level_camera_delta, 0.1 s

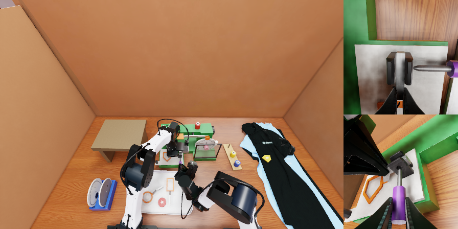R 28 795 356, -22 31 93, 81 58 0, 15. L -6 790 430, 19 98 3, 0 3 -100, 7. Camera 863, -2 71 70, 100 3 0

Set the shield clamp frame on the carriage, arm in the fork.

R500500500500500500485 L501499502499500497493
